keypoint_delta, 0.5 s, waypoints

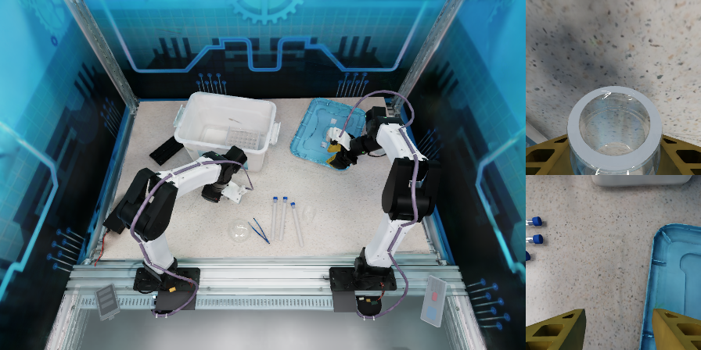R 228 827 547, -68 72 15, 20 -1 98, 40. L -178 909 462, -29 93 23, -34 13 -93, 43. Camera 959, 0 87 50, 100 0 0

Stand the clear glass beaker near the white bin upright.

R500500500499500496501500504 L503483496506500509502498501
